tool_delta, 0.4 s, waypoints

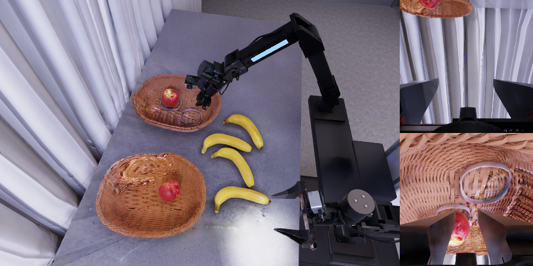R -5 875 746, -50 86 10, -20 0 -98, 28. L 199 712 232, -100 2 2, -2 -2 -100, 84. Camera 958, 0 83 56, 100 0 0

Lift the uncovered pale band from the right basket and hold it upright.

R503490505503500502499
